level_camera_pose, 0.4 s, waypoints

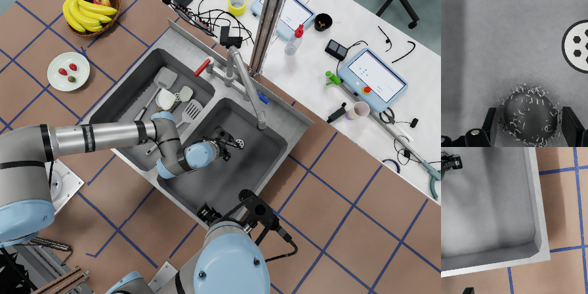R 9 547 -96, -1 100 -1, 70 0 -71, 88. L -6 945 172, 21 94 27, 79 0 -62, 56. Camera 976, -1 98 18, 100 1 0
R502637226499600499570500429088 L498736293521594527579500438056

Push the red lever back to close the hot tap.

R502637226499600499569500428088 L498725294521594527578500438066
